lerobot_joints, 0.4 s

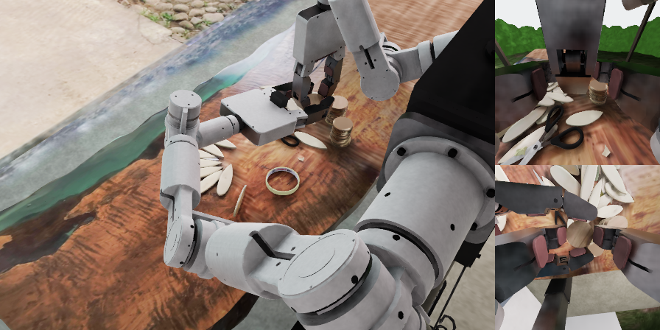R joints 152 -111 -89 -86 160 -146 -162, 425 -274 121, 1 0 -100, -32 -95 -1, 55. L joints -131 -102 146 -50 -106 55 88, 420 -289 131, -24 -95 -21, -97 26 -3, 59. Camera -55 689 1021, 40 -55 -74, -81 -59 0
{"right_j1.pos": 151.6, "right_j2.pos": -111.4, "right_j3.pos": -88.8, "right_j4.pos": -85.6, "right_j5.pos": 160.1, "right_j6.pos": -146.5, "right_j7.pos": -162.0, "right_grip.pos": 54, "left_j1.pos": -131.1, "left_j2.pos": -102.5, "left_j3.pos": 145.9, "left_j4.pos": -49.9, "left_j5.pos": -105.8, "left_j6.pos": 55.0, "left_j7.pos": 87.7, "left_grip.pos": 58}

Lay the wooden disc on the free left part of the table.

{"right_j1.pos": 151.6, "right_j2.pos": -111.5, "right_j3.pos": -88.8, "right_j4.pos": -85.6, "right_j5.pos": 160.1, "right_j6.pos": -146.5, "right_j7.pos": -161.9, "right_grip.pos": 53, "left_j1.pos": -130.7, "left_j2.pos": -102.3, "left_j3.pos": 146.1, "left_j4.pos": -50.4, "left_j5.pos": -105.8, "left_j6.pos": 54.7, "left_j7.pos": 87.5, "left_grip.pos": 55}
